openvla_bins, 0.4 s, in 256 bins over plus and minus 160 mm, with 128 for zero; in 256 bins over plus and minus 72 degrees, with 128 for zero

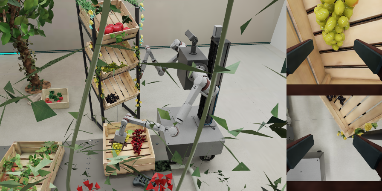R -37 -201 2344, -29 80 52, -5 -56 83, 78. L -213 424 1741, -25 73 64, 96 26 8, 78. Camera 1419, 0 -83 -56

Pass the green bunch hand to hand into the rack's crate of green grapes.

128 128 128 128 128 128 253 122 139 137 128 127 127 255
